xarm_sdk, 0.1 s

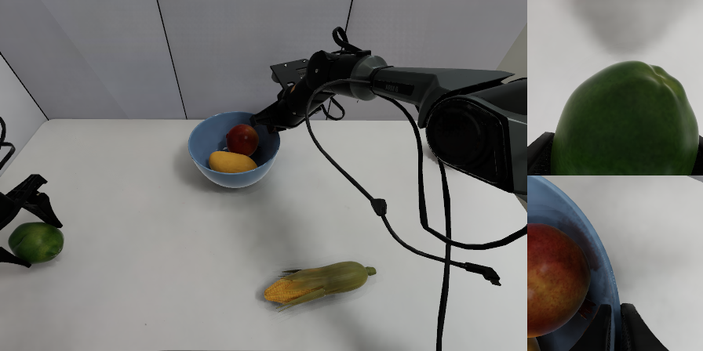R 518 -41 97, 40 39 -83, 49 -85 -16, 4. L 234 360 82, -5 -24 -97, 97 -23 1, 68. Camera 10 -22 521, 65 0 -76, 1 -100 0
right.set_servo_cartesian([517.8, -40.8, 97.4, -169.0, -32.0, 24.1])
right.set_gripper_position(33)
left.set_servo_cartesian([234.4, 359.8, 81.6, 179.4, 14.3, 76.4])
left.set_gripper_position(575)

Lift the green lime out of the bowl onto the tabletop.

right.set_servo_cartesian([517.8, -40.9, 97.5, -169.1, -32.0, 24.2])
right.set_gripper_position(206)
left.set_servo_cartesian([234.4, 357.1, 74.5, 179.6, 14.6, 76.4])
left.set_gripper_position(381)
